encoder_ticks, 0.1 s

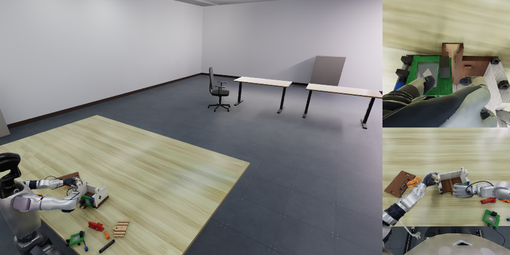R joints -64 -59 89 -11 -81 -12 -18, 276 -39 97, 51 8 -86, -21 98 -3, 31, tips -3 74 135, -1 118 133, -11 81 87, -26 81 86, -39 85 77. L joints -22 43 -40 -3 -15 18 14, 348 75 111, 23 -86 -45, 97 24 4, 34, tips 1 75 134, 0 123 135, 12 82 88, 27 82 88, 40 85 79. Camera -206 -1270 1109, 76 50 -41, 55 -84 0
1316,1378,3064,1921,1127,1914,1843,31,-3,74,135,-1,118,133,-11,81,87,-26,81,86,-39,85,77,1797,2540,1593,2017,1874,2251,2212,34,1,75,134,0,123,135,12,82,88,27,82,88,40,85,79

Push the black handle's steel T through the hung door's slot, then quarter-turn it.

1329,1332,3055,1895,1138,1932,1830,45,-3,72,135,-1,121,133,-11,81,86,-26,81,86,-39,85,77,1797,2539,1593,2017,1874,2252,2212,0,1,75,134,0,123,135,12,82,88,27,82,88,40,86,79
